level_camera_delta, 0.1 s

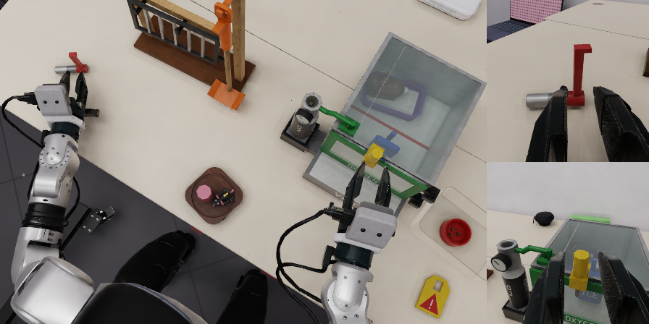R 183 622 135, 29 1 96, 96 -4 -29, 27. L -324 802 362, 0 16 99, 100 -2 1, 21. Camera 849, 0 97 24, 100 0 0

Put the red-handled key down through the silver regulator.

R500500500500500500501 L499503499499500500501
